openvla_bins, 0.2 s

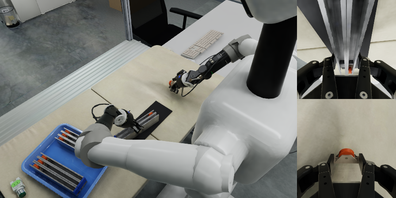R 140 -89 1209, -35 6 94, 40 -89 20, 50. L -49 127 1003, 41 30 86, -64 -58 51, 43. Camera 881, 0 -66 -75

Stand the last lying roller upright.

130 128 128 131 125 156 112 128 128 128 128 128 128 1
